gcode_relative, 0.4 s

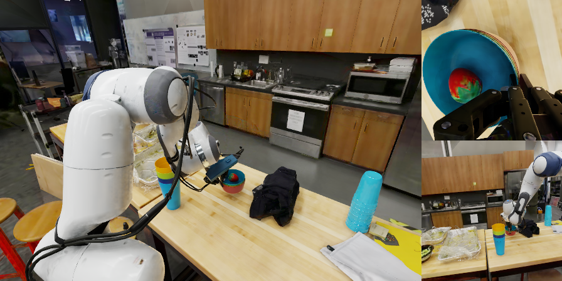R 602 87 73, 30 -16 -94, -81 47 -34, 8. Camera -103 -337 706, 74 50 -45, 53 -84 -6

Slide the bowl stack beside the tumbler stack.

G91 G1 X-0.1 Y0.1 Z0.7 A0.0 B0.1 C0.0 S0.0
